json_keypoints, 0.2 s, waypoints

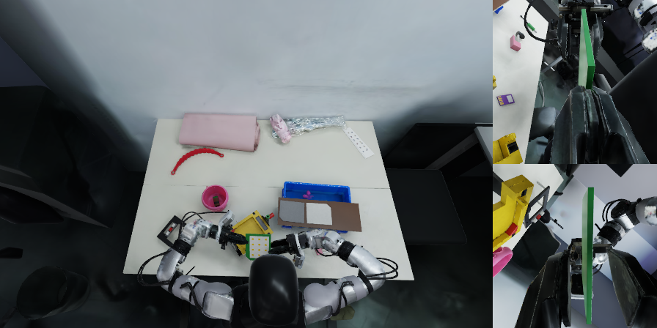R 173 -22 207, -18 95 -26, -66 7 75, 31. L 193 69 219, -21 -97 -11, -65 6 76, 4. Camera 15 51 1146, 47 3 -88, 4 -100 -1
{"right": {"points": [194.7, -135.8, 237.5, 189.7, -23.8, 187.7, 155.8, -20.0, 225.8]}, "left": {"points": [218.4, 185.9, 232.7, 184.9, 70.2, 228.2, 200.4, 68.8, 210.1]}}

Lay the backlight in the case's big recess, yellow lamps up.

{"right": {"points": [196.5, -135.0, 238.9, 193.0, -21.8, 191.5, 159.2, -18.4, 230.5]}, "left": {"points": [218.5, 185.5, 232.0, 185.6, 69.8, 226.3, 198.5, 68.6, 211.1]}}
